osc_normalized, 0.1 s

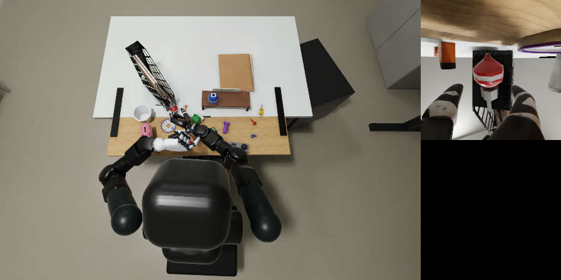R 552 169 56, 84 49 -23, -51 86 -1, 56, tips 11 29 210, 16 100 204, -3 55 138, -25 64 135, -47 75 136. L 340 26 299, 54 -84 -9, -68 -50 54, 48, tips 6 41 186, 16 140 186, 25 88 133, 47 96 126, 69 107 120. Camera 31 -35 1120, 32 0 -95, 4 -100 1

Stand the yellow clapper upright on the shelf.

[-0.054, -0.025, 0.063, -0.004, 0.013, -0.005, -0.31, 0.000, 0.000, 0.000, 0.000, 0.000, 0.000, 0.000, 0.000, 0.000, 0.000, 0.000, 0.000, 0.000, 0.000, 0.000, 0.000, 0.000, 0.000, 0.000, 0.000, 0.000, -0.14, 0.000, 0.000, 0.000, 0.000, 0.000, 0.000, 0.000, 0.000, 0.000, 0.000, 0.000, 0.000, 0.000, 0.000, 0.000]
